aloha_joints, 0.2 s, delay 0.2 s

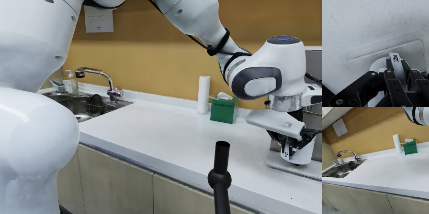R joints 5 27 -36 -116 41 156 -40, 581 -352 92, 33 -16 -93, 37 93 -3, 14. Camera -111 -353 410, 79 53 -30, 56 -83 0
[0.082, 0.463, -0.629, -2.026, 0.723, 2.715, -0.704, 0.16]

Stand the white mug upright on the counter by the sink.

[0.281, 0.184, -0.608, -2.330, 0.603, 2.818, -0.728, 0.00]
